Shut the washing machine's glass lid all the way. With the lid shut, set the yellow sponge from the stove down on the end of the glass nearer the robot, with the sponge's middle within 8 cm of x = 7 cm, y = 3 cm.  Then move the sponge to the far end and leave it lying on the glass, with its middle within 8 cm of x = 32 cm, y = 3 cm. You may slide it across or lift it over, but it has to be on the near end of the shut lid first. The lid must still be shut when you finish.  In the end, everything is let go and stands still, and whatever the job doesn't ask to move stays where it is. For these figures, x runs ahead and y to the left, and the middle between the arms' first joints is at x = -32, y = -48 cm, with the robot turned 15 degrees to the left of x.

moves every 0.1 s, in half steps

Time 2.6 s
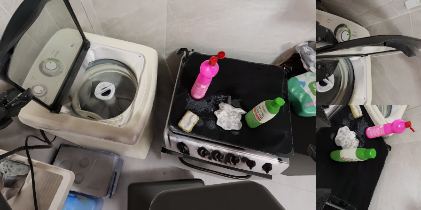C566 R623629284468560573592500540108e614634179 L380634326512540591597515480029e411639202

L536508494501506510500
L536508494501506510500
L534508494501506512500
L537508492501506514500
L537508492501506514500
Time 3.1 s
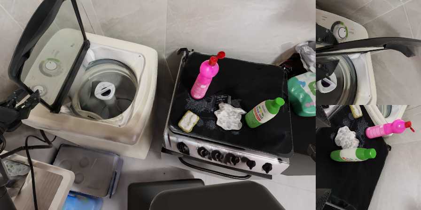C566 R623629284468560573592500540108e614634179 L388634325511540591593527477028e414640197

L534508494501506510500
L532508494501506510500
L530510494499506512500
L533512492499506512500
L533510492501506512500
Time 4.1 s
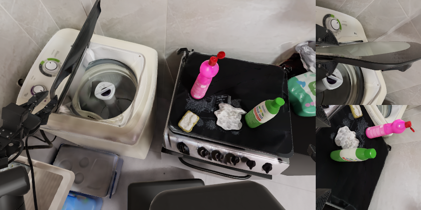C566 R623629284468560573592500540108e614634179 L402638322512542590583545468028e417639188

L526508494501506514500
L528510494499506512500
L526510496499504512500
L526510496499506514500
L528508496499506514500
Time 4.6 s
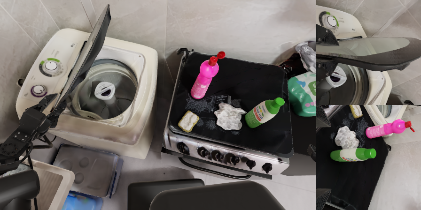C566 R623629284468560573592500540108e614634179 L409642321511544589576554463028e417637184

L528506496499506514500
L520502497501504508500
L518502497501504508500
L520504497501504512500
L526508498499506514500
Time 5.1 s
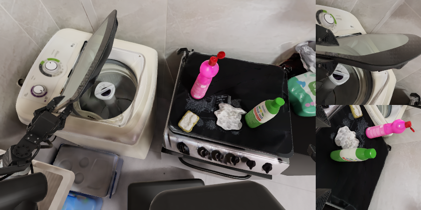C566 R623629284468560573592500540108e614634179 L414645320510547588569560460028e417635181

L528508498499506514500
L530506498501506514500
L524502498501506510500
L522502497501506508500
L522504499501504512500
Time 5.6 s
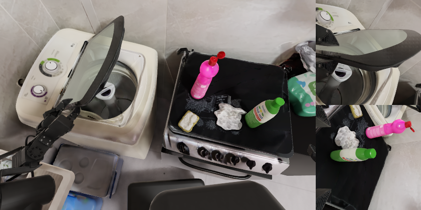C566 R623629284468560573592500540108e614634179 L419648319509549587562566456028e415633179

L526508498501504514500
L530508498499506512500
L530506498499506512500
L524502500501504510500
L526502500503506510500
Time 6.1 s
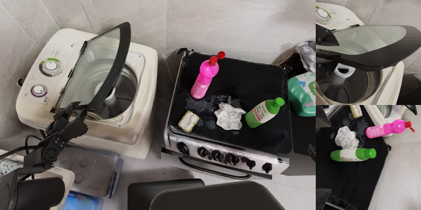C566 R623629284468560573592500540108e614634179 L424653317507552585554570453028e412630179

L526506500503506512500
L528508500501506514500
L530508500501504512500
L530506500501504512500
L530504500501506510500
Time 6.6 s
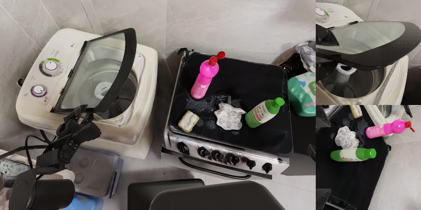C566 R623629284468560573592500540108e614634179 L429658316503554584546574451028e410628180

L528504502503506510500
L526504502503504512500
L530506502503506512500
L530506504503506512500e495504516
L528504504503504512500e499508516
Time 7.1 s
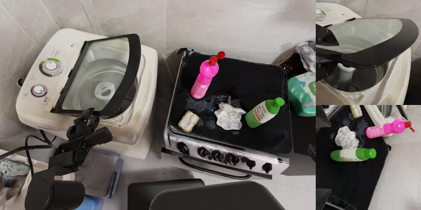C566 R623629284468560573592500540108e614634179 L434664315500555583536578448028e407627183

L528506504503504510500
L528506506505504510500
L526506506505504512500
L526506506505504512500
L526506506505504510500
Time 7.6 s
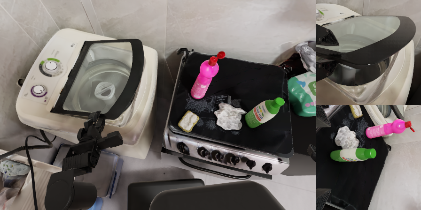C566 R623629284468560573592500540108e614634179 L438670314495555583527581448028e406629188

L526508506505504510500
L526508506505504510500
L522500507503504508500
L520500507505504508500
L519504509507504510500
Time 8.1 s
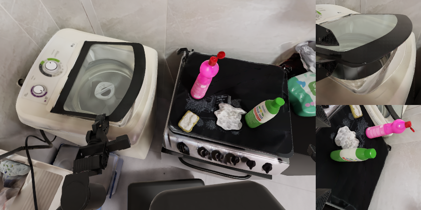C566 R623629284468560573592500540108e614634179 L441675313491555583519583447028e408632191

L522508507507504510500
L524508508505504508500
L524508508505502508500
L524510508507502510500
L524506508507504508500
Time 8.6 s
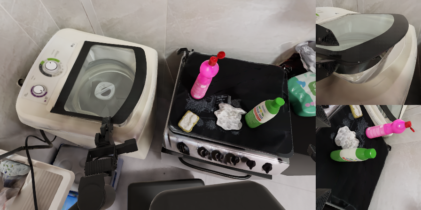C566 R623629284468560573592500540108e614634179 L445682313487553584511585448029e411636192

L514502505506502506500
L508500503506502506500
L506500498506502504500
L504502492504502504500
L501498484
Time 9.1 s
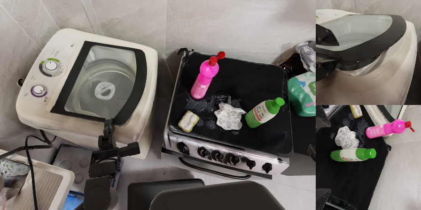C566 R623629284468560573592500540108e614634179 L446684312485551585506586450029e413637192

L499494482
L497488482
L495496482
L493496478
L493488478500498496500
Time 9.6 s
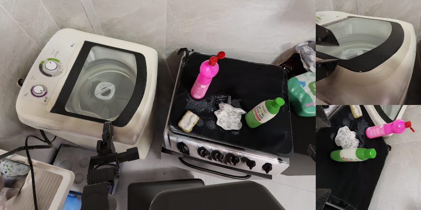C566 R623629284468560573592500540108e614634179 L445683307486550586506587451028e411634188

L497480486497494480500
L498476494496490468500
L496462502498488466500
L496464500496488464500
L496476502499492480500
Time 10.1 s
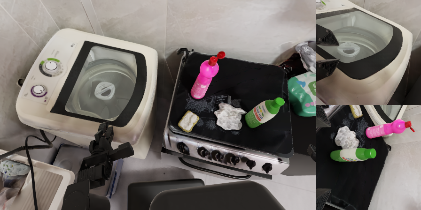C566 R623629284468560573592500540108e614634179 L446677305493556583532580449028e410631183

L494488502
hold
hold
L500488500499496484540
L500476498496490468540
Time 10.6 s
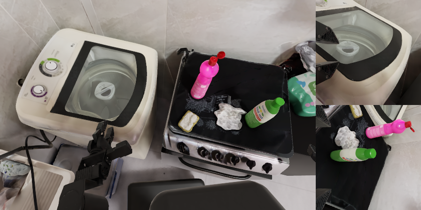C566 R623629284468560573592500540108e614634179 L446675305496557582541576449045e412631181

L494462502498488464540
L496464502498488464539
L492466501498486466528
L494464502498486466517
L496464502496488466506
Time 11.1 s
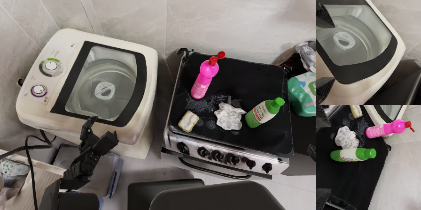C566 R623629284468560573592500540108e614634179 L446668305507560580568555452093e421635175

L494462504498486464500e558536496
L492474505501490480500e542526497
L492488503502496494500
L498496502
hold
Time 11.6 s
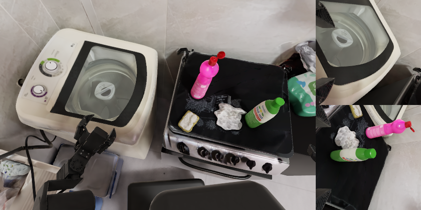C566 R623629284468560573592500540108e614634179 L445664305511559580576547455093e428639175

hold
hold
L508504503498500496500e502504506
L533514514501498486500e509516517
L574522531502496474500e520532533
L614530539500498466500e531546552
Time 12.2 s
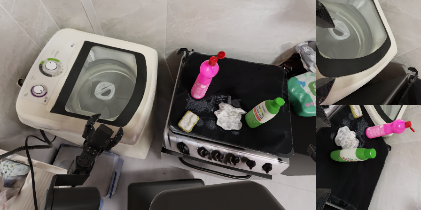C566 R623629284468560573592500540108e614634179 L452667308515558580581539457093e430642177

L653528546501502460500e540552567
L686526540497504460500e545552579
L711516529492510461500e548550591
L724502512492518467500e548542597
L717494494491522477500e546532595
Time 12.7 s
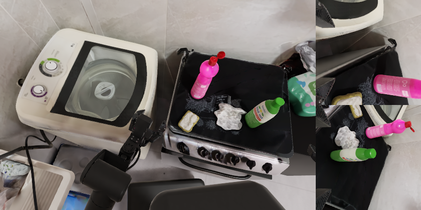C566 R623629284468560573592500540108e614634179 L503673315539554575587506450093e441654198

L698490476493526486500e542524591
L666486468494526494500e537514579
L622488468496520498500e528508562
L574488479500512500500e518504537
L529496492e505500514
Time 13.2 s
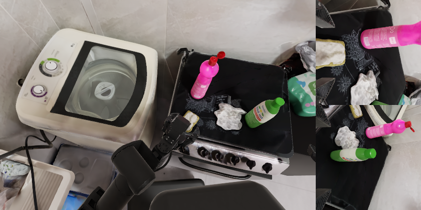C566 R623629284468560573592500540108e614634179 L534671308553554565578500437093e449657213

L508498499
hold
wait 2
L507520510e496500502
L516558525e492498505
L514574525e490498505
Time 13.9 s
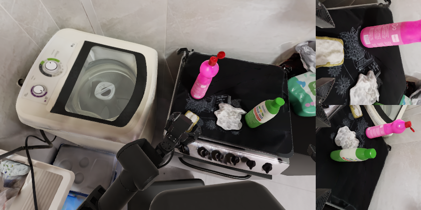C566 R623629284468560573592500540108e614634179 L537677312553554566578500437093e448657214

L505548510e492498501
L500514502
hold
hold
hold
L498500500500500500460
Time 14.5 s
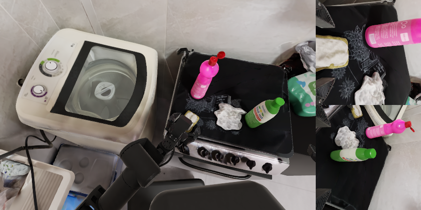C566 R623629284468560573592500540108e614634179 L537681312553555565578500437091e448657215

L500500500500500500460
L500500500500500500460
L500500500500500500476
L500502500500500500487e485498509
L500502500500500500491e483496511
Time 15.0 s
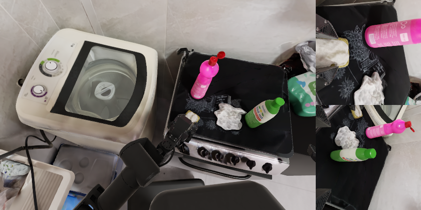C566 R623629284468560573592500540108e614634179 L537681312553554565578500437055e447657215

L498490500500500500491
L498478500500500500491
L500468502
L502462504
L502462504
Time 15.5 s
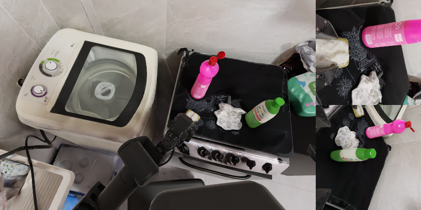C566 R623629284468560573592500540108e614634179 L537677312553555565577500437055e448657217

L502462504
L502464504e496498526
L504474504e491496521
L498488506
hold
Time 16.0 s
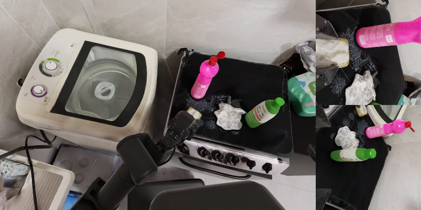C566 R623629284468560573592500540108e614634179 L537671312553555565578500437055e448657221

hold
hold
hold
hold
hold
hold
